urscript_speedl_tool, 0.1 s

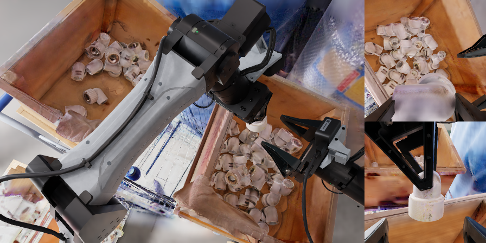R 194 475 192, -77 8 63, 63 -5 77, 69. L 141 456 237, 55 84 2, 60 -37 -71, 50. Camera 704, 1 91 42, 100 -1 0

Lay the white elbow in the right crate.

speedl(in_tool([0.000, 0.000, 0.000, 0.00, 0.00, 0.00]), a=5) # right
rq_move(78) # right
speedl(in_tool([0.000, -0.003, 0.002, 0.00, 0.00, 0.00]), a=5) # left
rq_move(154) # left
